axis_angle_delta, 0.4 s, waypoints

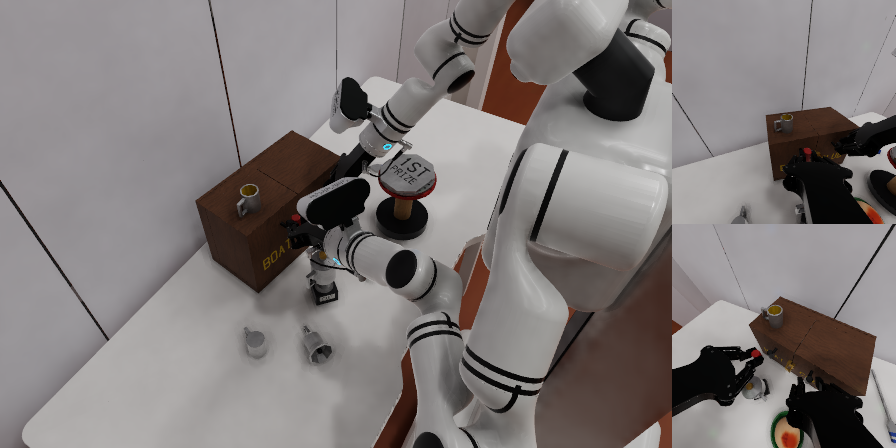R 373 13 161, 47 25 -85, 47 -88 0, 27. L 365 126 184, 80 -33 -50, -39 -92 -1, 15. Camera 6 583 849, 34 -56 -76, -85 -53 0

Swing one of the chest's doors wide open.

right position: 0.5 0.3 -0.9; rotation: 0.00 0.56 -0.83 0.8; gripper: 1.3
left position: 0.0 0.0 0.0; rotation: -0.48 0.69 0.55 0.2; gripper: 0.7
